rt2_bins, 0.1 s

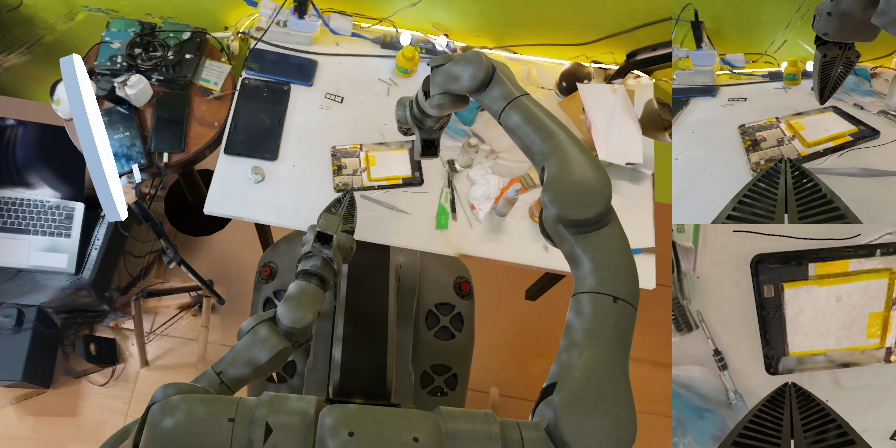R 670 -65 23, 29 10 -95, -11 99 7, 0. L 503 53 20, 90 -22 -37, -24 -97 0, 0. Camera -24 49 1215, 36 2 -93, 8 -100 1

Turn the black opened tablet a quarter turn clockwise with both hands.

0 126 128 128 128 128 128 255 129 128 127 128 128 128 255
